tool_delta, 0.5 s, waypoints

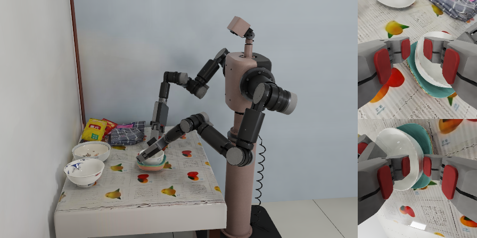R -129 803 1687, -15 87 -46, 24 49 84, 29. L -187 786 1597, -53 63 57, 61 -19 77, 28. Camera 862, 0 34 94, 100 0 0

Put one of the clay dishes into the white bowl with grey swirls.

R502517445495499513568 L526500452499500500564
